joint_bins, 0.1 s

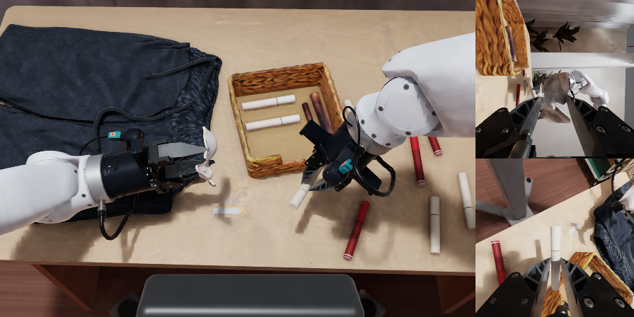R joints 28 -62 -69 -98 25 -27 19, 376 -102 102, -6 46 -89, 57 75 35, 14. L joints 29 -43 24 -70 -129 31 -69, 390 62 154, 13 -98 13, -2 12 99, 38. Camera 8 3 851, 48 1 -88, 0 -100 -1

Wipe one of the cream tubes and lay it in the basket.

127 132 129 131 138 122 130 0 128 128 128 128 128 128 128 0
